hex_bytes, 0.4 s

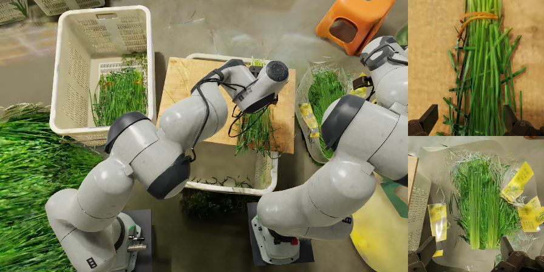R 618 988 533, -2 98 20, 100 1 7, 88. L 203 1070 502, 0 99 17, 100 1 -7, 87. Camera 1526, 0 95 32, 100 0 0

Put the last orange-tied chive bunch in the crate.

80080080080080080001F802807806800800800018
